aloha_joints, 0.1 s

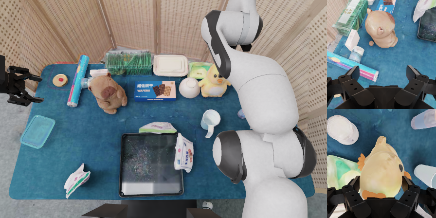R joints 1 58 -2 -46 0 90 39, 727 -258 163, -25 -3 -97, -96 -10 25, 74. L joints 9 15 28 -110 -42 106 79, 534 465 255, 20 -54 -82, -94 -35 0, 85. Camera 251 -15 873, 35 1 -94, 5 -100 1
[0.152, 0.255, 0.485, -1.921, -0.735, 1.855, 1.382, 1.00, 0.017, 1.005, -0.041, -0.808, 0.007, 1.564, 0.672, 0.87]

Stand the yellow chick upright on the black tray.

[0.152, 0.255, 0.484, -1.921, -0.735, 1.855, 1.382, 1.00, 0.018, 1.002, -0.043, -0.813, 0.003, 1.556, 0.665, 0.40]
